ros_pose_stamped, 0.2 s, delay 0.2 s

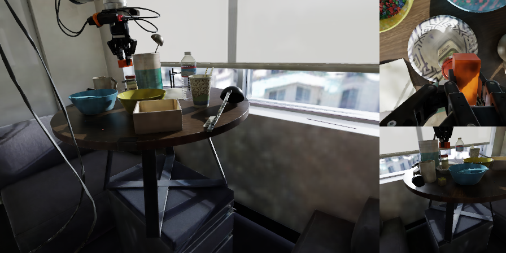R 680 156 165, 2 0 -100, -23 97 0, 29. Camera 64 -607 227, 76 54 -36, 57 -82 -5
pose: {position: {x: 0.6800, y: 0.1565, z: 0.1655}, orientation: {x: -0.115, y: 0.993, z: -0.001, w: 0.009}}
gripper: {position: 0.0288}

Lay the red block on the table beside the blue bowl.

pose: {position: {x: 0.6792, y: 0.1599, z: 0.1683}, orientation: {x: -0.118, y: 0.993, z: -0.002, w: -0.001}}
gripper: {position: 0.0002}
